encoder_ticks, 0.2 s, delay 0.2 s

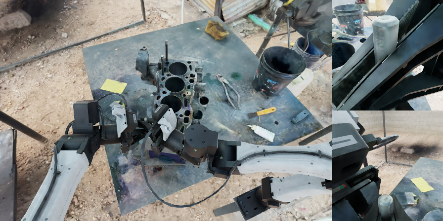R joints 56 82 55 24 21 2, 311 35 305, 83 56 -5, 56 -83 -1, 8. L joints -21 95 77 -28 72 45, 299 21 262, -15 -96 -23, -99 15 1, 9. Camera 47 69 773, 50 -20 -84, -37 -93 0
2680,2981,2673,2322,2291,2067,8,1804,3134,2921,1728,2867,2560,9

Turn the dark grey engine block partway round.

2678,3009,2728,2349,2352,2065,0,1870,3147,2977,1624,2898,2645,0
